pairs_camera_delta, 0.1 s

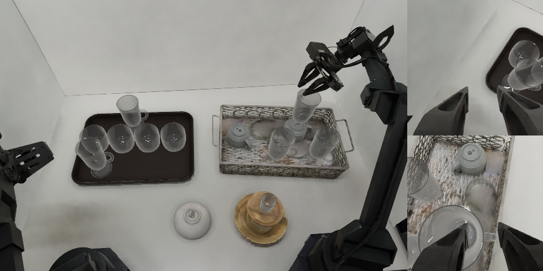R 321 -150 877, -59 57 57, -18 -78 59, 32. L -411 62 621, -40 -6 92, 82 -47 33, 30. Camera 832, 0 -58 -81

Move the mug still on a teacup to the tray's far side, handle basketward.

R: position x=-1 y=+11 z=+10 rotation rx=-1.5 ry=-0.2 rz=-0.2 grip=-1 | L: position x=+0 y=+0 z=+0 grip=+1
